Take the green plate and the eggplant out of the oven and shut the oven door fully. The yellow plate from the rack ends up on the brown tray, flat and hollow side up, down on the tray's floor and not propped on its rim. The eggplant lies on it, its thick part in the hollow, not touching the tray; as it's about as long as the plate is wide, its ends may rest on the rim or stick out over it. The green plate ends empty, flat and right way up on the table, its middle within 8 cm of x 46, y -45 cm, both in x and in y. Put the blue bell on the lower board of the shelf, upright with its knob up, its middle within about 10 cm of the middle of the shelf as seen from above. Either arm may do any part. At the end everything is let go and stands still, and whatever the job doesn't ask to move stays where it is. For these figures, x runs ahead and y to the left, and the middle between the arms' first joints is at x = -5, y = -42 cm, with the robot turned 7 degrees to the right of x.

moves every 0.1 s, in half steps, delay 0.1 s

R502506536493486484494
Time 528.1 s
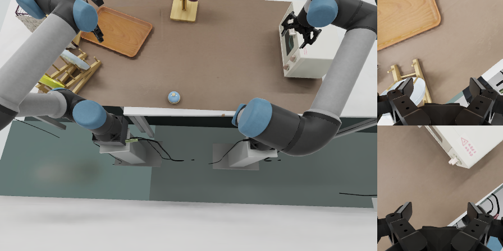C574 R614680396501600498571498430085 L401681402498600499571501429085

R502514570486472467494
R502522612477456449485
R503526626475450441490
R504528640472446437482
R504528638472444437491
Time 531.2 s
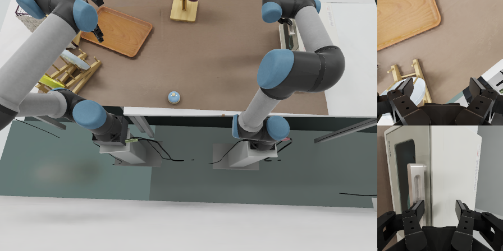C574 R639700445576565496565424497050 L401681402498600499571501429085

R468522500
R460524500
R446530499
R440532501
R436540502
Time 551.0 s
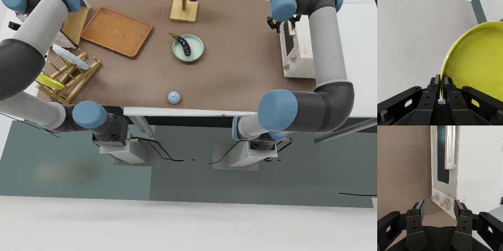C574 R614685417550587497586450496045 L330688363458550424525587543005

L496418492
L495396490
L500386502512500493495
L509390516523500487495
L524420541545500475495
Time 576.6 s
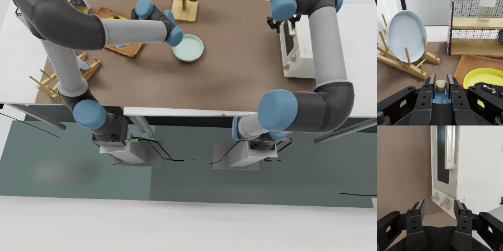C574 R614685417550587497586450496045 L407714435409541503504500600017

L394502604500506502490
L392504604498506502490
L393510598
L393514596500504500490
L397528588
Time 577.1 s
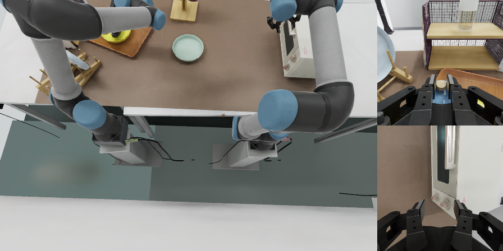C574 R614685417550587497586450496045 L382716458409541507508500600017

L397534584500504500490
L404546570
L407550561
L428546544
L448534533
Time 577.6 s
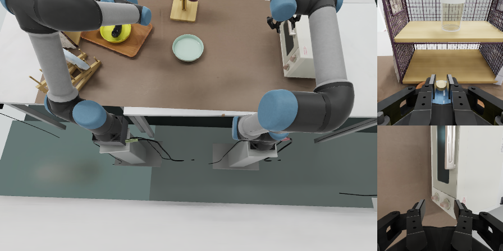C574 R614685417550587497586450496045 L361725473409541509510500600017

L475516517
L488508509
hold
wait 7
L474508505
L451514513
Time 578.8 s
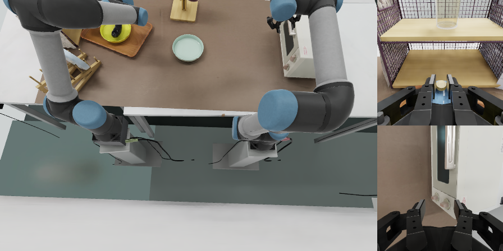C574 R614685417550587497586450496045 L357727476409541509510500600017

L427518514
L425518512
L422516508
L424514506
L430512504
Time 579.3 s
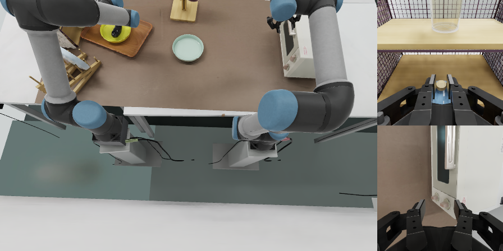C574 R614685417550587497586450496045 L340730479409541509510499600017

L434514502
L458518500
L476522497
L494516498498498500519
L496508498498498500519
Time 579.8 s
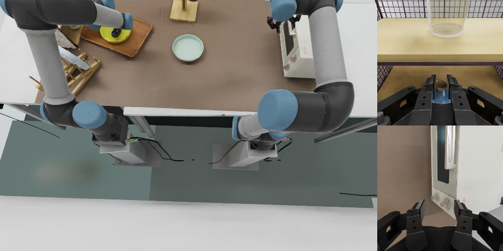C574 R614685417550587497586450496045 L331734480409541509509500600017

L500500498500498500519
L500502498500500500511
hold
hold
L526492495
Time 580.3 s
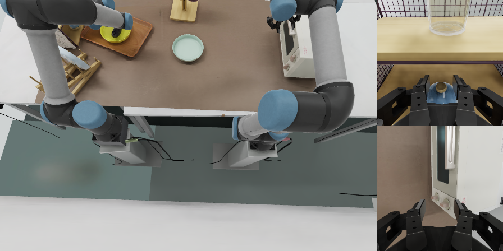C574 R614685417550587497586450496045 L331734480409541508509500600036

L552484493
L578470494
L584464493
L592446495
L592434495
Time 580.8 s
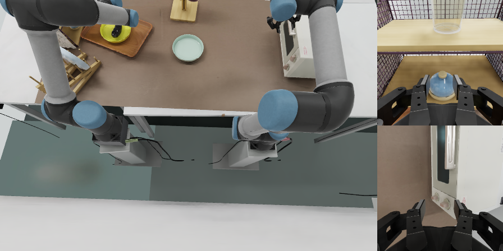C574 R614685417550587497586450496045 L345728478409541507509501600036

L590428497
L584432495
L566446498
L548460499
L524478501
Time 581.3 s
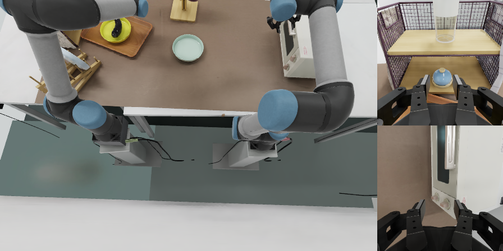C574 R614685417550587497586450496045 L361716477409540507509501600036

L514488501
L506494502
L506496502
L504496502
L504496502
L504496502
L504498500
L502498500
hold
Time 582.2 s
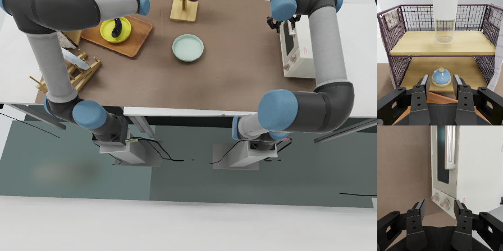C574 R614685417550587497586450496045 L363714477409541508509500600036

hold
hold
hold
hold
hold
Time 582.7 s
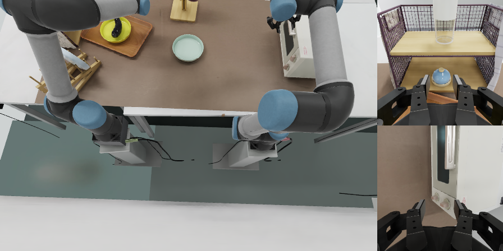C574 R614685417550587497586450496045 L363714477409541508509500600036

hold
hold
hold
hold
hold
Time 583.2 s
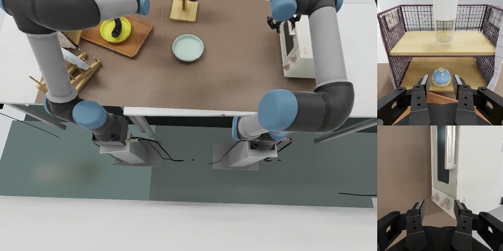C574 R614685417550587497586450496045 L363714477409541508509500600036

hold
hold
hold
hold
hold
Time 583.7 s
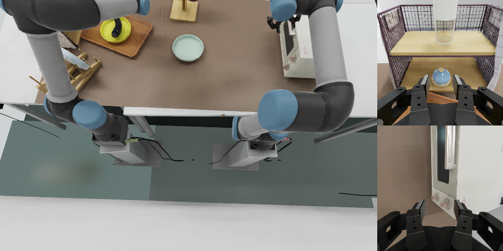C574 R614685417550587497586450496045 L363714477409541508509500600036

done
